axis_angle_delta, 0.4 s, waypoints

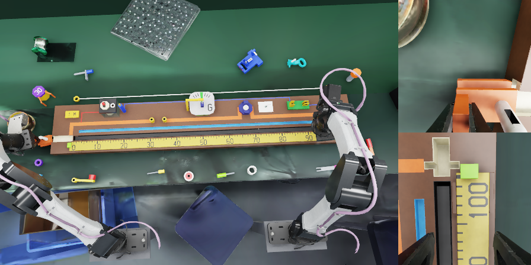R 349 -445 74, 0 -34 -94, -100 1 -1, 48. L 372 627 44, 27 -16 -95, 13 -97 21, 10. Camera 81 24 1084, 27 -1 -96, -5 -100 0

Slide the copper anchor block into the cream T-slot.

right position: 0.0 0.0 0.1; rotation: 0.71 0.50 0.50 0.2; gripper: 4.8
left position: -0.3 -0.2 0.2; rotation: 0.99 0.16 -0.03 6.7; gripper: 0.0
